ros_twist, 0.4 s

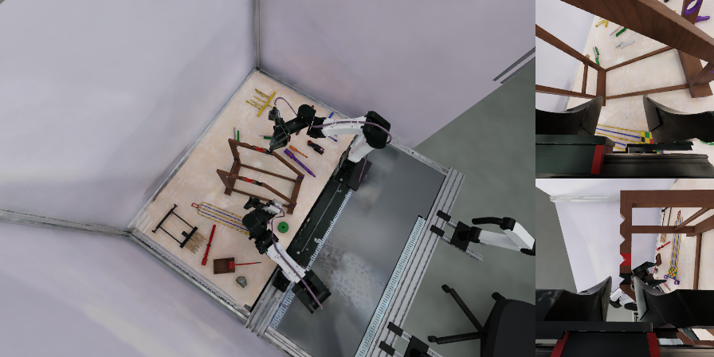R 349 -84 299, 50 87 2, 0 2 -100, 44. L 278 120 143, 38 -85 -36, -86 -18 -47, 80. Camera 128 300 1298, 15 -24 -96, -84 -54 1

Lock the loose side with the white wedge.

right_twist: {linear: {x: -0.001, y: -0.003, z: 0.001}, angular: {x: 0.00, y: 0.00, z: 0.00}}
right_gripper: {position: 0.045}
left_twist: {linear: {x: 0.000, y: 0.000, z: 0.000}, angular: {x: 0.00, y: 0.00, z: 0.00}}
left_gripper: {position: 0.080}
